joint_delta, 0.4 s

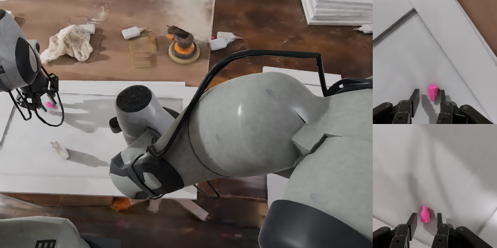R joints 63 17 -8 -137 4 152 16, 292 117 49, 1 -2 -100, 59 -81 2, 34. L joints 13 16 9 -139 -6 153 -33, 449 473 48, -1 -1 -100, 85 -52 -1, 34. Camera 2 11 865, 47 1 -88, 11 -99 4

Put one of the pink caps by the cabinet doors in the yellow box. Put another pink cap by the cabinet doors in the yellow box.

R487517513504523522484501 L503514495503492522506501
